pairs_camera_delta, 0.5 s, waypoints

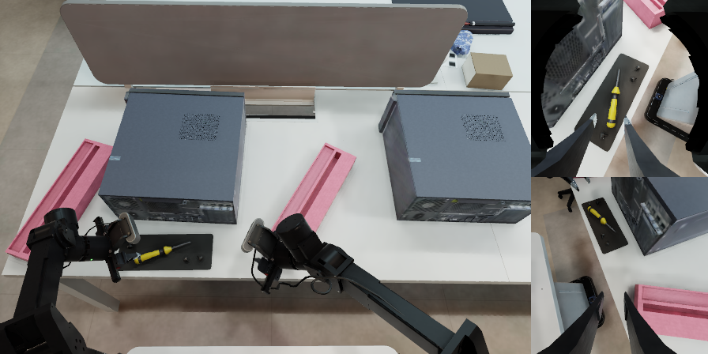R -13 188 868, -62 14 78, 41 -79 47, 28. L -337 182 921, 54 15 83, 45 78 -44, 41. Camera 999, 1 -50 -86

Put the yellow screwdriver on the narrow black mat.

R: position x=+0 y=+0 z=+0 rotation rx=+0.0 ry=+0.1 rz=-0.1 grip=+1 | L: position x=-26 y=-3 z=-70 rotation rx=-1.3 ry=-8.4 rz=-12.9 grip=+1
